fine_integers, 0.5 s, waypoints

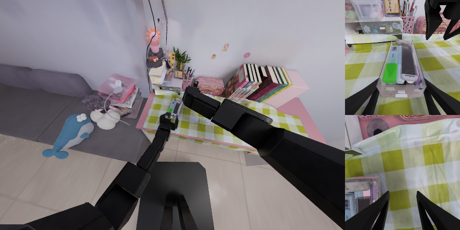R 630 -99 71, 35 -13 -93, -34 -94 1, 48. L 543 31 35, 92 -30 -25, -31 -95 0, 71. Base. Camera 216 25 598, 51 0 -86, 1 -100 0
62986,-9914,7119,29691,-5161,5827,4779,54262,3052,3539,23190,-3638,17907,7129,0,0,0

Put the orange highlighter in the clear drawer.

61785,-19747,7614,30315,-5349,3170,4207,54264,3058,3541,23176,-3646,17906,5990,0,0,5
